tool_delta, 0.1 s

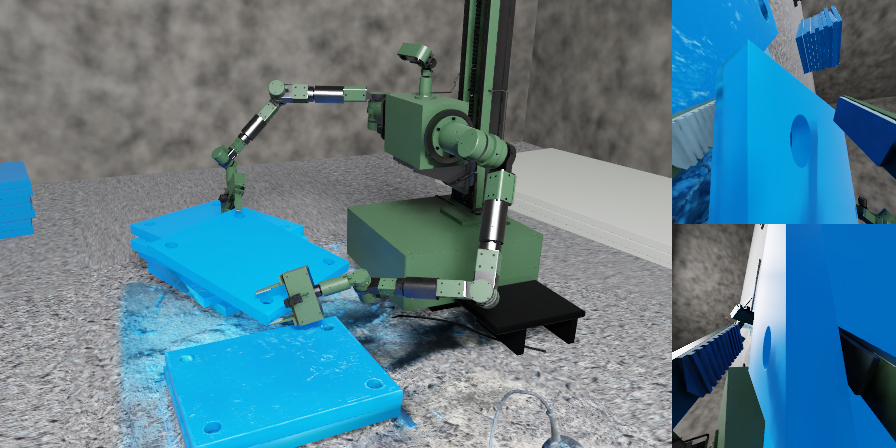R -366 702 2014, 17 43 -89, -44 84 32, 74. L -199 798 1499, -95 32 -1, -32 -91 26, 86. Camera 965, 0 34 94, 100 0 0

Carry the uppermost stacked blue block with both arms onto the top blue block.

R500500500500500500491 L500500500500500500500
